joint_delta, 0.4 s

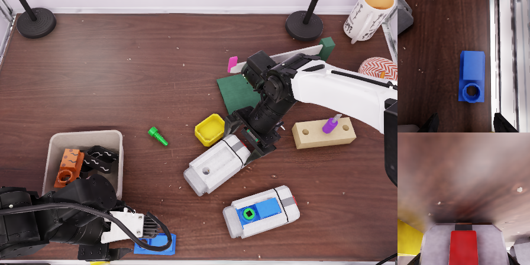R joints 34 127 92 -56 -34 86, 283 -92 39, -33 44 -83, -79 -61 -1, 74. L joints -65 70 37 -29 11 22, 87 136 81, 1 -49 -87, -100 -1 -1, 55. Camera 3 0 723, 43 0 -90, 0 -100 0

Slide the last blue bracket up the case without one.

R500500500500500500458 L491507498511515508501
